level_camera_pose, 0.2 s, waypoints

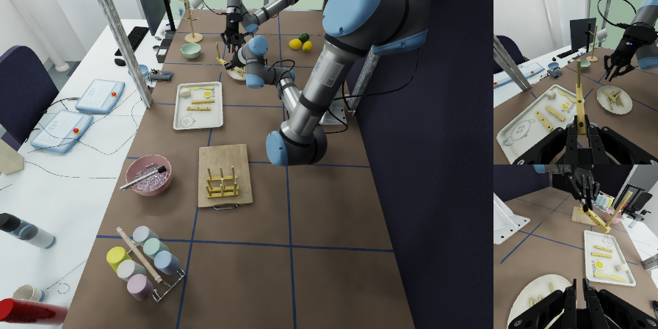R -99 828 1381, -8 74 -66, -97 -22 -13, 16. L -90 767 1137, -44 68 58, 80 0 60, 18. Camera 1015, -1 82 57, 100 1 0
R475707595492574434403478487016 L477692534456568558580500560018

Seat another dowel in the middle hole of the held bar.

R480721611501597477413490452016 L477692534456569558580500561000
